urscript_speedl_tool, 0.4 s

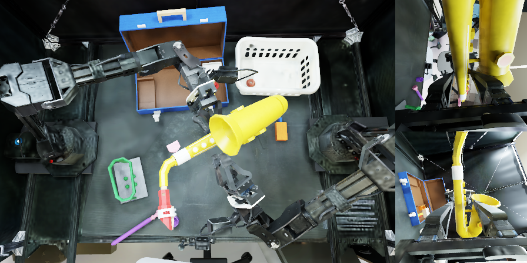R 38 555 61, -59 -20 78, 22 -97 -8, 51. L 30 558 117, 45 14 -88, 20 -98 -5, 39. Camera 860, -2 98 22, 100 2 0

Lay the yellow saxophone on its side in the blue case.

speedl(in_tool([-0.001, 0.002, -0.011, 0.00, 0.00, 0.00]), a=5) # right
rq_move(36) # right
speedl(in_tool([-0.001, -0.004, 0.000, 0.01, 0.00, -0.01]), a=5) # left
rq_move(255) # left
